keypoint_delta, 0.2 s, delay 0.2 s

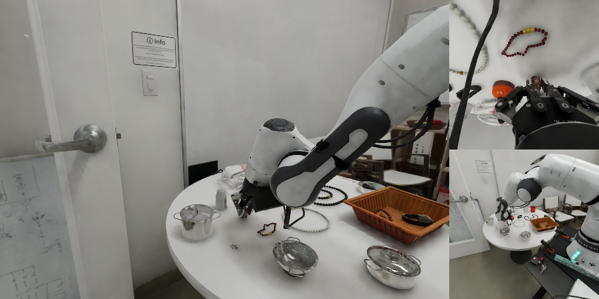R 68 377 665, -18 90 40, -92 0 -40, 25. Camera 403, 0 25 97, 100 -1 0

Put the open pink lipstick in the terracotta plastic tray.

R500499498478500490523501510
